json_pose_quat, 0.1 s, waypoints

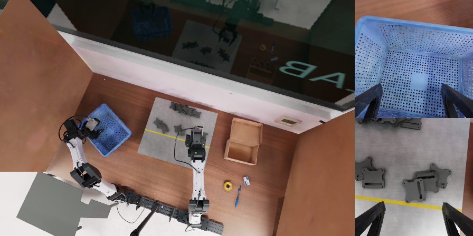R 471 -106 219, 46 9 -88, 16 -99 -2, 71. L 358 514 160, 59 -20 -78, -33 -94 -1, 70. Camera 228 -86 1475, 25 10 -96, 31 -95 -1
{"right": {"position": [0.471, -0.106, 0.219], "rotation": [0.030, -0.967, -0.074, -0.242], "gripper": 0.071}, "left": {"position": [0.358, 0.514, 0.160], "rotation": [0.052, 0.931, -0.158, 0.325], "gripper": 0.070}}

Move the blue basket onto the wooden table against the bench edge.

{"right": {"position": [0.485, -0.113, 0.224], "rotation": [0.014, -0.967, -0.055, -0.247], "gripper": 0.070}, "left": {"position": [0.377, 0.563, 0.169], "rotation": [0.024, 0.921, -0.202, 0.331]}}
